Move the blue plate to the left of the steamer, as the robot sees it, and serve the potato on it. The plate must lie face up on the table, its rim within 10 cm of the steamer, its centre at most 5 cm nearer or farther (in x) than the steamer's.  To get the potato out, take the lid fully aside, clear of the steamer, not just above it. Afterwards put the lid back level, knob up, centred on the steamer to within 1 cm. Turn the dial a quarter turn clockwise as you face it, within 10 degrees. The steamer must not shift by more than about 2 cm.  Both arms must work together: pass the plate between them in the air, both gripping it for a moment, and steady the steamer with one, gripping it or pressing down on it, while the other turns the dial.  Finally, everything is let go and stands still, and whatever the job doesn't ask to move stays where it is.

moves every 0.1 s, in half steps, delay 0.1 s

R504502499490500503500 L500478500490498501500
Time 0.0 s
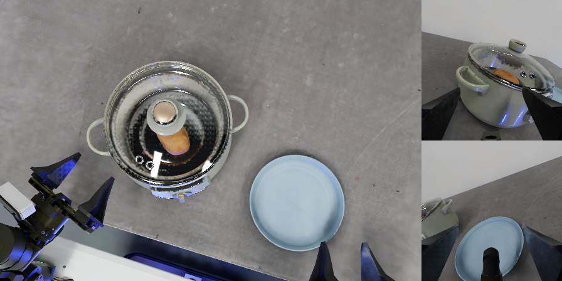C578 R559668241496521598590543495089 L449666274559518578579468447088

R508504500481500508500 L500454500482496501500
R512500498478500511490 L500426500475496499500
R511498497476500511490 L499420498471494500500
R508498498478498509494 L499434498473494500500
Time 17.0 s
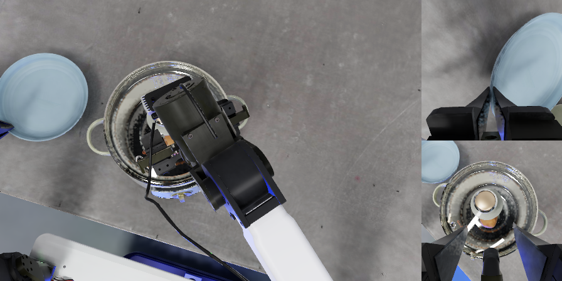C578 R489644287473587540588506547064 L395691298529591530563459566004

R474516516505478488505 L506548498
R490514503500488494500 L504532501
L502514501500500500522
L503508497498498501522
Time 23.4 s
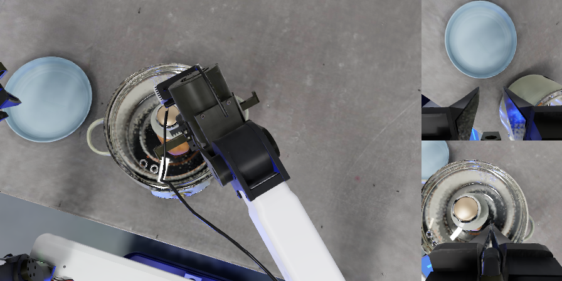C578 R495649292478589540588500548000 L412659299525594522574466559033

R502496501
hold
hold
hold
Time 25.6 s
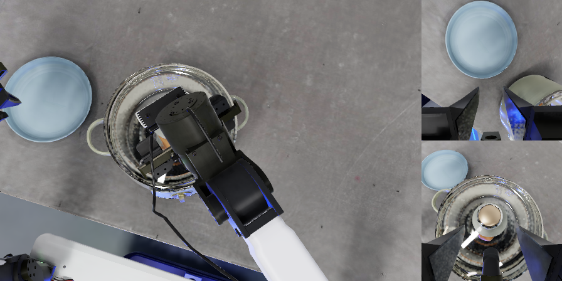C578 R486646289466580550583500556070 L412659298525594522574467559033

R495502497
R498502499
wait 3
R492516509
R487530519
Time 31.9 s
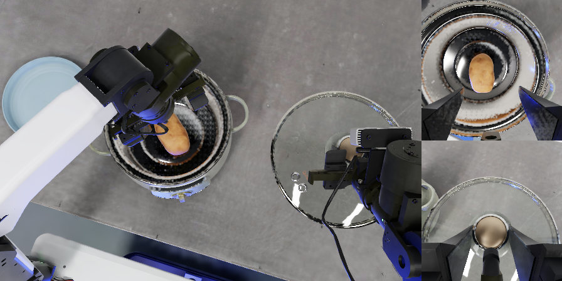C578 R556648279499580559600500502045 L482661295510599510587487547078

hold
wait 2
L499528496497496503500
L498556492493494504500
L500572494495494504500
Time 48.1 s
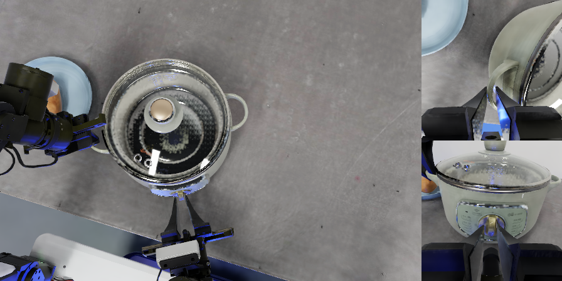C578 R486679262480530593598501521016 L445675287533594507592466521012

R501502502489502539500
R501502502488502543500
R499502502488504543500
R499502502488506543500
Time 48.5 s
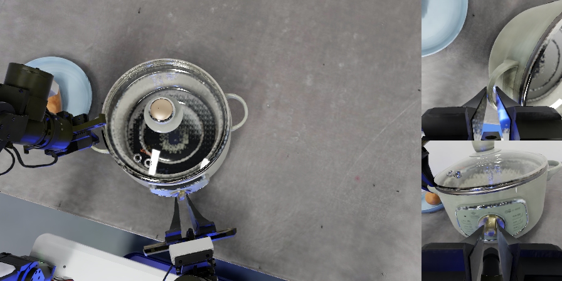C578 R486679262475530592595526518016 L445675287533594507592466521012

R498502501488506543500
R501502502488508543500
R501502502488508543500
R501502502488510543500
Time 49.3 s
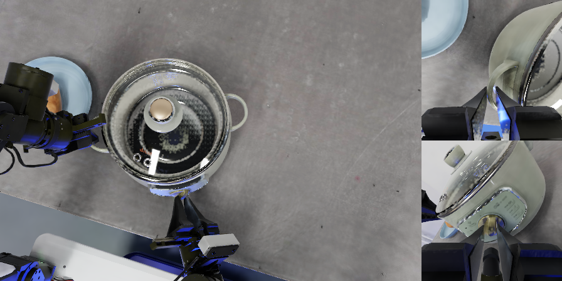C578 R486679262471529591571571500015 L444675287532594508592467520012

R499500502483508543500
R499500502483508541500
R498500501483508541500
R499500502483508541500
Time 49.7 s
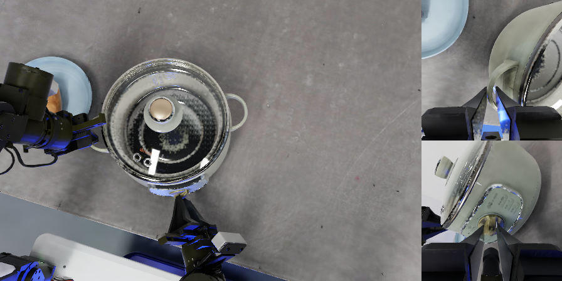C578 R486679262469530590551585489015 L444675288532594508592467521012

R499500502481508541500
R501500502481506541500 L503500497
R498500501483506543500 L503500497
R499498502483506543490 L503500497
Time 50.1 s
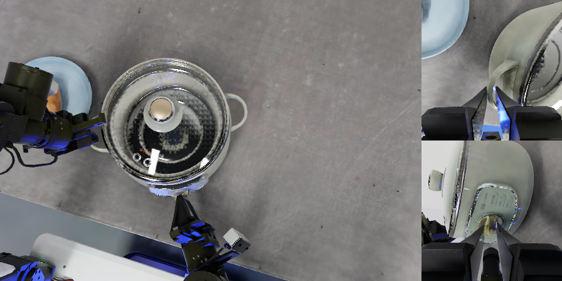C578 R486679261467531589528593478015 L444675288532594508592467521012

R499498502483506543490 L503500497
R499498502488504529504 L503500497
R498498501494500514500 L503500497
L503500497
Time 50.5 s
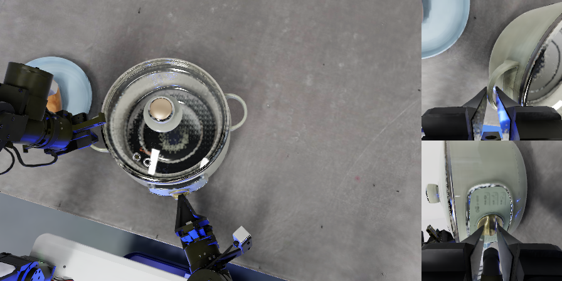C578 R486679261465531588511595471015 L444675288532594508592467521012

R499498502499498502490 L503500497
L503500497
R499498502499498502504
hold
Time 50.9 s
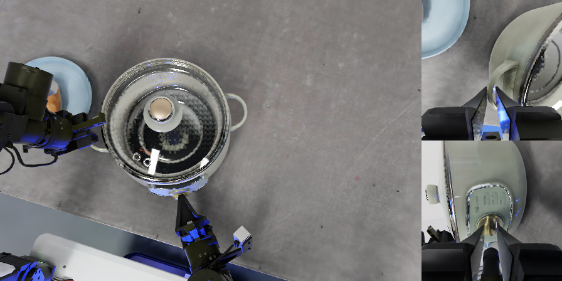C578 R486679261464532588510595470015 L444675288532594508592467521012

hold
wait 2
R500498494500500500509
R502498485
R503498480500500500514
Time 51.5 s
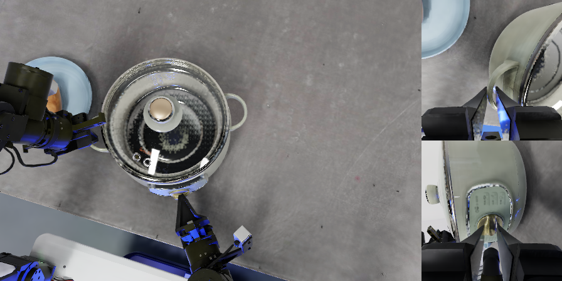C578 R486679261464532588510595470015 L444675288532594508592467521012

R504496480500500500508
R520494477500502500508 L501500498499502498514
R534494473 L501500498499502498514
R550500471 L493478498499500498511
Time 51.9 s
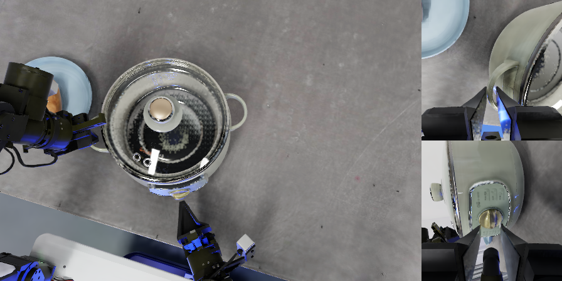C578 R488677257463531588509595470026 L444676287532595506592467521018

R552502472 L485454506
R536502481 L484458511
R514500492 L486460515508498500500
R503500497 L487460520510498499500
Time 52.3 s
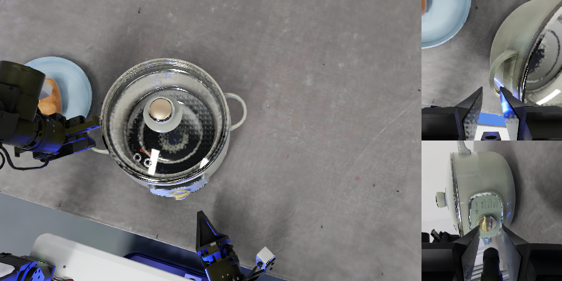C578 R496677253464531588509595470027 L443671284532595502592468521024

L487460520510496499500
L490464522512496498500
R503502497 L492468523512496498500
L493470525512498498500
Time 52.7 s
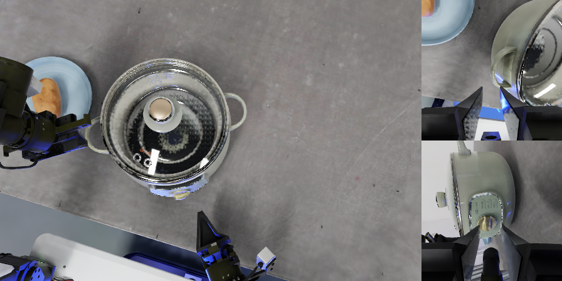C578 R496677253464531588509595470027 L441666283532595501592469522024

L493472525512498498500
L492474523512496498500
L494474523512496498500
L495478525512496498500
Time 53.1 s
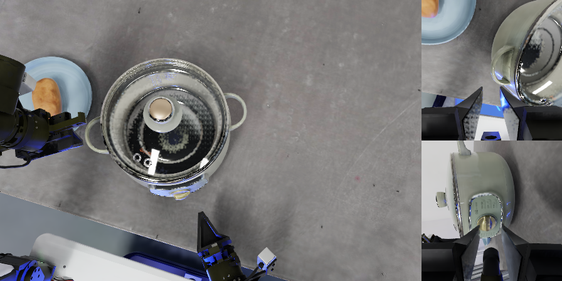C578 R496677253464531588509595470027 L440663283532595501592469522024

L497482526512496498500
L497486526512496498500
L498488528514498498500
L498488528514498498500
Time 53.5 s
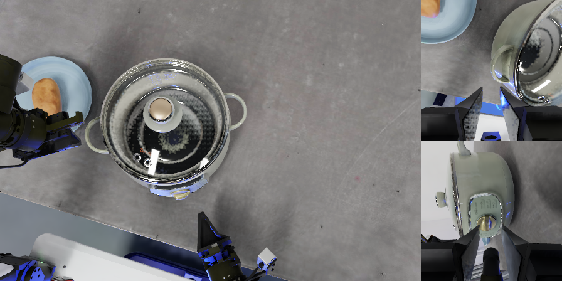C578 R496677253464531588509595470027 L439663283532595501593469521024

L500488527512496498500
L499490519510498499500
L500496513506498500500
L498498507
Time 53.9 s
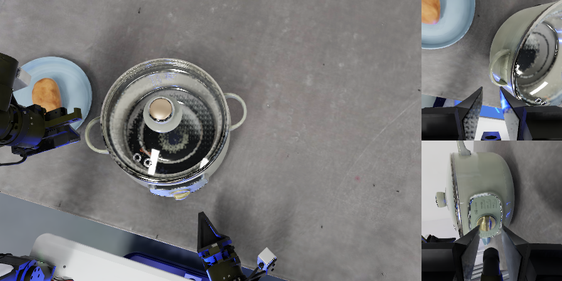C578 R496677253464531588509595470027 L439661285533594505592467520024

L499500504
L499500502
hold
hold
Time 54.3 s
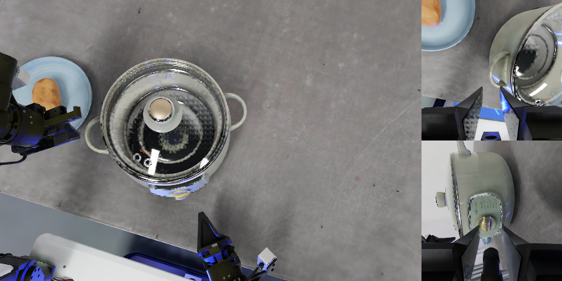C578 R496677253464531588509595470027 L439661285532594505592467521024

hold
hold
hold
hold
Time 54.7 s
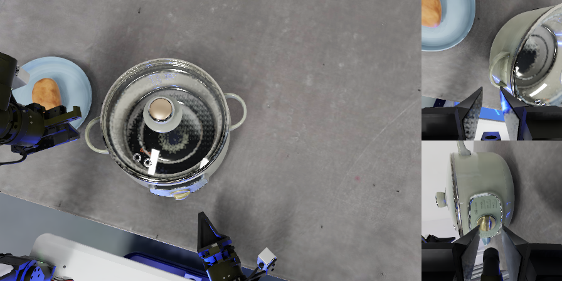C578 R496677253464531588509595470027 L439661285532594506592467521024

hold
hold
hold
hold
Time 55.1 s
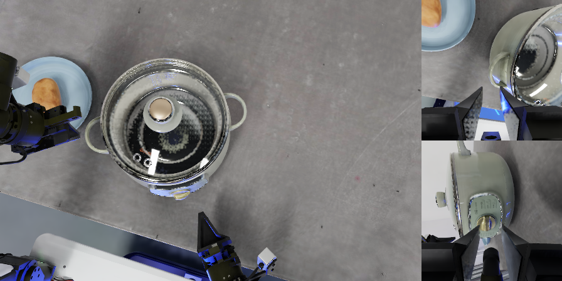C578 R496677253464531588509595470027 L439661286532594505592467521024

hold
hold
hold
hold
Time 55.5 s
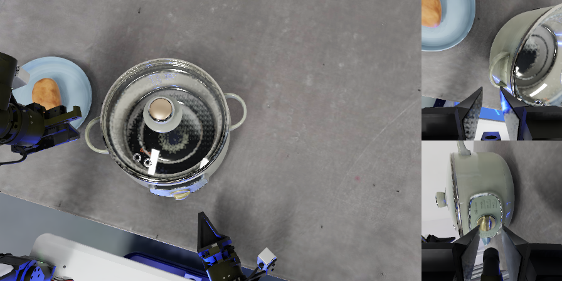C578 R496677253464531588509595470027 L439661286532594505592467521024

done
